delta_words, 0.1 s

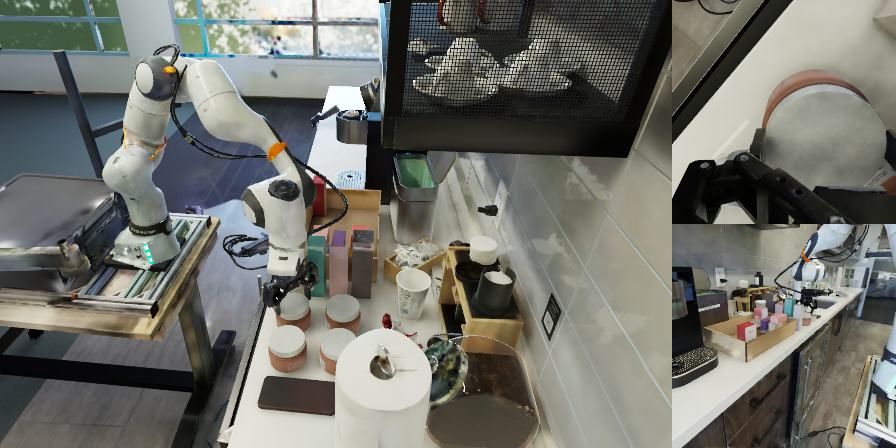R -111 803 826, -1 100 0, 79 0 62, 87. Camera 862, 0 55 83, 100 0 0

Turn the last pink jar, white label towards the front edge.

R left 2 up 1 away 2 tipaway 0 open 1
